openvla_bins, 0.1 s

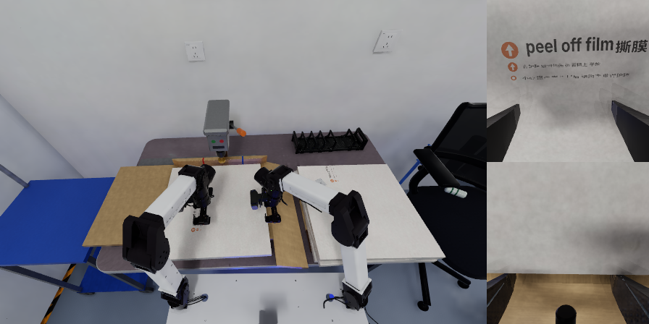R 106 210 865, -8 68 73, -4 -73 68, 88. L -149 207 828, 2 68 73, -3 -73 68, 88. Camera 863, -3 -67 -75

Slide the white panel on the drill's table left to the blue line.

117 126 130 128 129 128 255 128 128 128 128 128 128 255
